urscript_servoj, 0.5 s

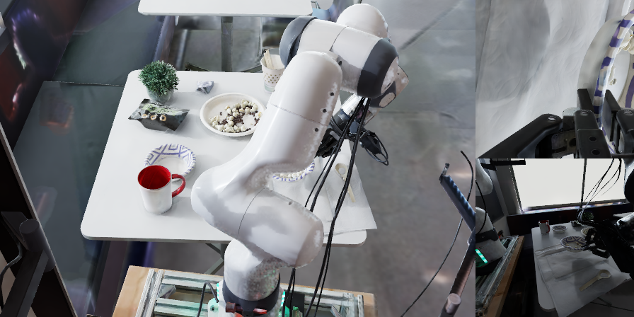R joints -27 39 1 -102 24 100 -65, 473 -113 70, -35 64 -69, -30 62 73, 13. Camera -565 -30 1063, 71 8 -70, 13 -99 1
servoj([-0.4761, 0.6821, 0.0248, -1.7741, 0.4260, 1.7380, -1.1325])
rq_move(218)

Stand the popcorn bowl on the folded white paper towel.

servoj([-0.5169, 0.7612, 0.0119, -1.6865, 0.3873, 1.6847, -1.2124])
rq_move(215)
